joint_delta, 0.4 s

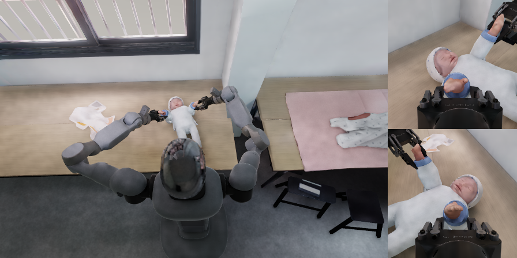R joints -12 66 -18 56 11 -21 -67, 639 -39 152, 15 72 -67, 98 -21 0, 45. L joints 1 -23 59 -99 -73 26 6, 576 176 161, 55 -50 -67, -67 -74 0, 52. Camera -182 -37 1406, 46 1 -89, -2 -100 -2

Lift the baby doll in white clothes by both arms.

R511523495488498496502494 L499480492500479511467494
